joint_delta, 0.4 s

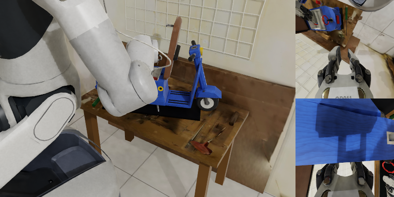R joints -75 -60 39 -94 119 6 -41, 407 -1 147, 41 54 -73, -80 60 0, 23. L joints 1 6 29 -125 130 -35 32, 271 298 312, 15 -41 -90, -55 72 -42, 20. Camera -219 -780 684, 54 64 -55, 76 -65 0

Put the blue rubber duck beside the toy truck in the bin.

R501500500502500506501518 L500500500500500500500499
